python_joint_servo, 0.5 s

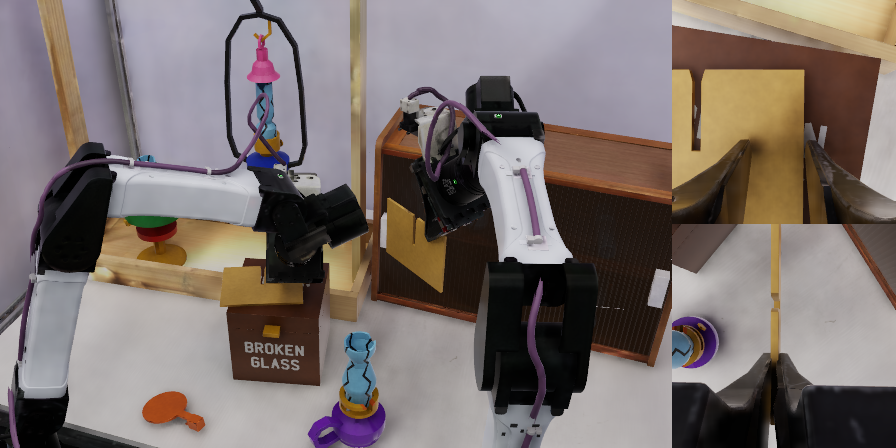R joints 16 85 96 -61 -24 -28, 325 -154 293, 43 56 -71, 79 -61 0, 4. L joints -52 109 91 -55 -49 -64, 335 55 160, 70 32 -63, 37 -93 -5, 30. Camera -545 -301 884, 79 26 -55, 31 -95 0
right.servo_j([0.272, 1.490, 1.670, -1.066, -0.426, -0.482])
right.gripper.move(0.004)
left.servo_j([-0.904, 1.899, 1.591, -0.963, -0.855, -1.119])
left.gripper.move(0.030)

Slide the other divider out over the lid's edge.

right.gripper.move(0.000)
left.servo_j([-0.893, 1.888, 1.653, -1.066, -0.818, -1.095])
